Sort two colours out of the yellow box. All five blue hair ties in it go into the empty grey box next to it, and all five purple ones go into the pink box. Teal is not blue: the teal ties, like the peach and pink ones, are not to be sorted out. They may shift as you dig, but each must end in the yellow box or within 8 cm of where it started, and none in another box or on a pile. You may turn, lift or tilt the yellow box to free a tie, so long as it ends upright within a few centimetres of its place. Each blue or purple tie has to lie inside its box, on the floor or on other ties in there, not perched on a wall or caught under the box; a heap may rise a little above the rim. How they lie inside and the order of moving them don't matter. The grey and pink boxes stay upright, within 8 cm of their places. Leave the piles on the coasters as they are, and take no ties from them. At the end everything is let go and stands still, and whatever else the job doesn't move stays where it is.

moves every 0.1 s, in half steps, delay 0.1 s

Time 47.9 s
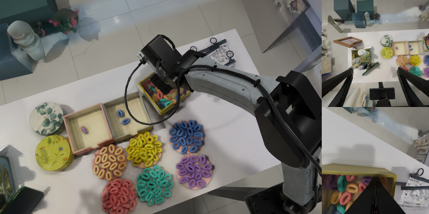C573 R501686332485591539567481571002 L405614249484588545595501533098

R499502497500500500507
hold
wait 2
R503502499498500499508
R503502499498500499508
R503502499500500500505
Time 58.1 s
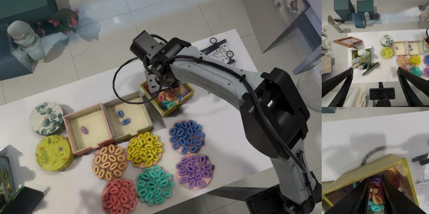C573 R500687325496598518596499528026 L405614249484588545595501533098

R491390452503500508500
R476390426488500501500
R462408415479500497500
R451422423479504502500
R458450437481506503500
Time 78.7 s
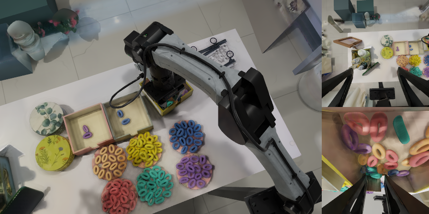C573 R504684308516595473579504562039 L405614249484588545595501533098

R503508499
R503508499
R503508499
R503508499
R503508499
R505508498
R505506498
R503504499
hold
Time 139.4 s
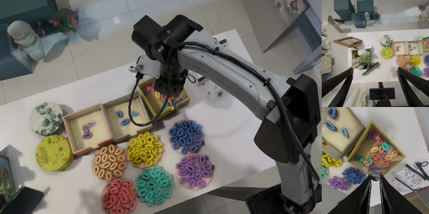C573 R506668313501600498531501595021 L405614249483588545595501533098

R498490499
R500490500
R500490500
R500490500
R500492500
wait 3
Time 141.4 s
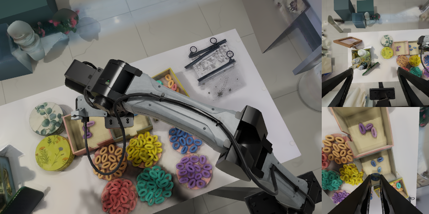C573 R469669295486599506488492599021 L405614249483588545595501533098

R511600500495498487500
R513576501494498489514
R513562501494498489513
R513556501496498489507
R511554500496498489500
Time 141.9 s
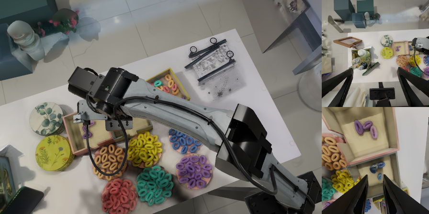C573 R469675295487599506488493599033 L405614249483588545595501533098

R511552500496498489500
R511550500496498489500
R511546500496498489500
R510534502497500492500
R505516502
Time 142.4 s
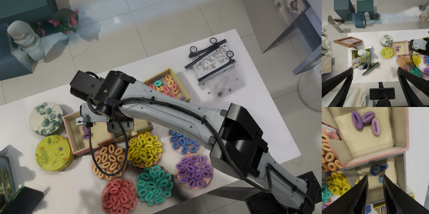C573 R471681294491600503486496599033 L405614249483588545595501533098

R501500503
hold
R499496502
R497496501
hold
R497496501
R497496501
R497496501
R497496501
R497496501
R499474502
R500452500
R508422510502498505500
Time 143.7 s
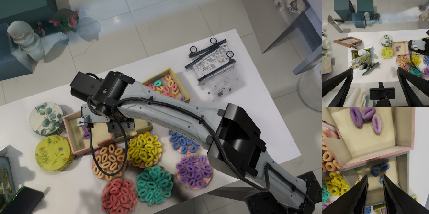C573 R471678294492600503486496599033 L405614249483588545595501533098

R517406521502494510500
R547426561509472528495
R566438598517452549495
R590450606522440554494
R596466594524432548494
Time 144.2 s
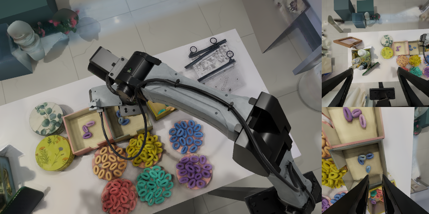C573 R480670312472595511477482596028 L405614249483588545595501533098

R561508549516438533494
R527536514508446521494
R498526484501460513494
R494510475498472510494
R496504479495484506494
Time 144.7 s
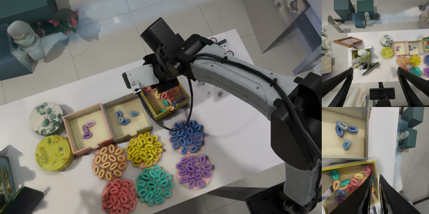C573 R488673322456589510457469585017 L405614249483588545595501533098

R498506479494490504494
R499504482494492504495
R499504482494494504495
R501508487495496502495
R501506494498496504495
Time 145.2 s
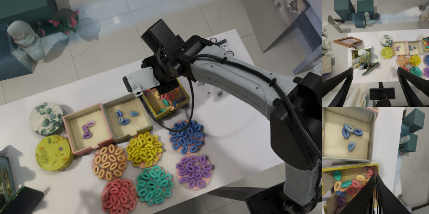C573 R488675320455589506454471584002 L405614249483588545595501533098

R492520499499496502500
R486540496496496498500
R485548495495496496500
R487548499495498496500
R487524501498498499507
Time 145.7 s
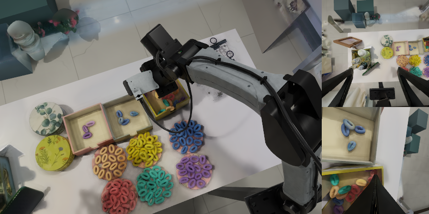C573 R488682320456590503452473584000 L405614249483588545595501533098

R487504501
R487496501
R487496501
R487496501
R487496501
R488494501
R493494501
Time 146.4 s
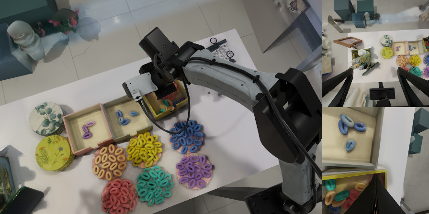C573 R486683320456590503451473583000 L405614249483588545595501533098

R497496503
hold
hold
hold
hold
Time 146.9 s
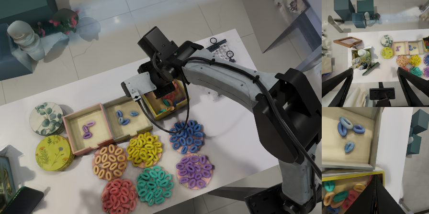C573 R486682320455589503451473583000 L405614249483588545595501533098

R498502499
R494502499
R494502499
R496500500
R500504500
R500508500
R500512500499502497500
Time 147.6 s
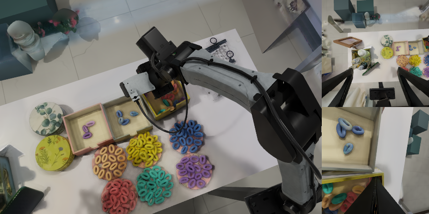C573 R485682320455589503451472582000 L405614249483588545595501533098

R503516499
R503514499
R502510501497502497500
R502508501
R502508501
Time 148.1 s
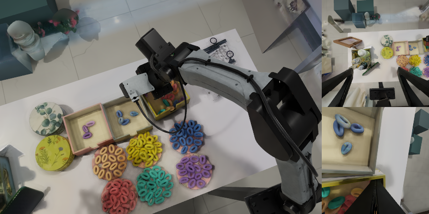C573 R484684320455589503451473583000 L405614249483588545595501533098

R505506498
R505504498
R505502498
R505504498
R505504498
R505502498
R505504498
R505502498
R505504498
R503502497
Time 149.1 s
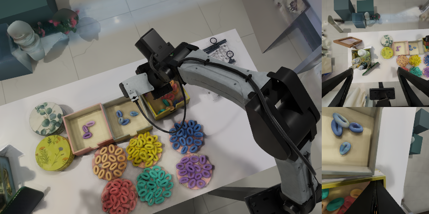C573 R484685320456590502451474583000 L405614249483588545595501533098

R503502499
hold
R503500497501500498514
R504500495501498498509
R507500494501498498512
R508498493501498498508
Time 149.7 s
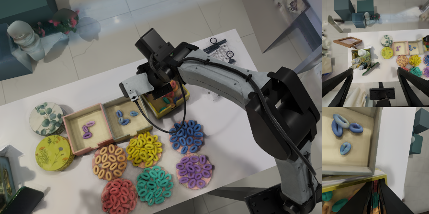C573 R484685320456590502451474583012 L405614249483588545595501533098

R508498493501498498515
R507500494501498498512
R507502494501498498507
R507502494
R506494496503500499494
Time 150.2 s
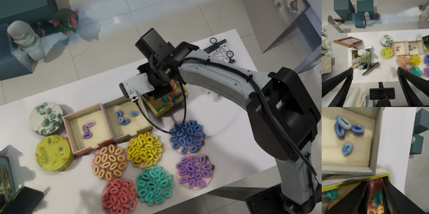C573 R485684320456590501451475583026 L405614249483588545595501533098

R505484498504500502494
R517474492504500502494
R529464489505502502500
R535444490508504506500
R535426496511504509500
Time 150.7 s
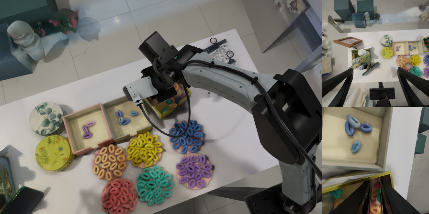C573 R490684315458591500451477584018 L405614249483588545595501533098

R535416509514506513500
R539414520514510513500
R540430527512510512500
R539444526511510509500
R524460520507506508500
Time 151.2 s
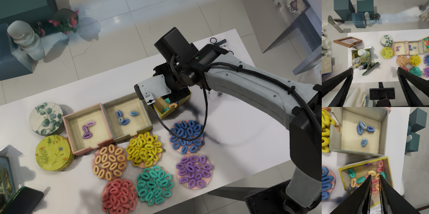C573 R497673315455589506456472585018 L405614249483588545595501533098

R510468516506504505500
R503472512506502505500
R501472512506502505500
R501472512506502507500
R501472512506502507500
R500476509506500505500
